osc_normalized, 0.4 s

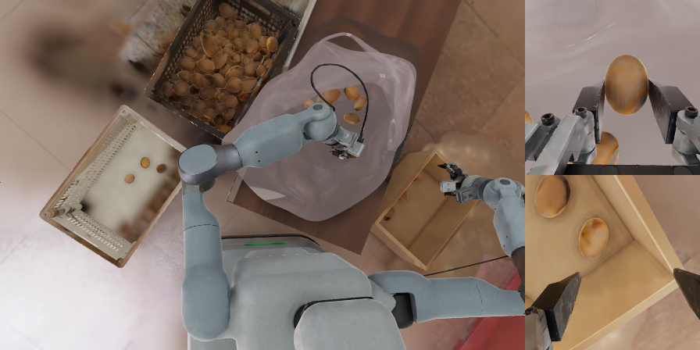R 287 -695 252, 21 -1 -98, 94 26 20, 78. L 372 -289 341, -25 -64 -73, -89 45 -9, 34. Camera 308 200 1468, -1 -15 -99, -2 -99 15

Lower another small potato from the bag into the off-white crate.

[-0.002, 0.007, 0.107, 0.014, -0.003, 0.011, -0.56, -0.041, 0.224, 0.059, 0.042, 0.011, 0.038, 1.00]
